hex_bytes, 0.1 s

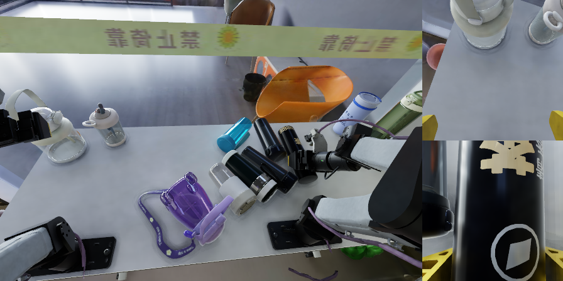R 347 511 351, -22 83 52, 97 20 9, 64. L -408 306 241, -21 87 44, 90 0 44, 93. Camera 542, 4 76 65, 100 -5 0

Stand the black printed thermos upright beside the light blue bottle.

8287F77CB80180E7F8C40800800800800800800022
